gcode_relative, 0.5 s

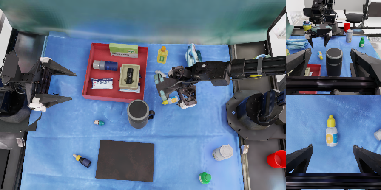R 62 -155 78, 0 20 -98, 94 32 7, 69. L -9 186 301, -3 -100 -6, -100 3 -1, 69. Camera -272 -29 942, 35 0 -94, 3 -100 1

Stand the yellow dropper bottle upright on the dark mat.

T1 G91 G1 X-1.3 Y-3.7 Z-14.6 A-2.2 B1.3 C0.4 S69.4
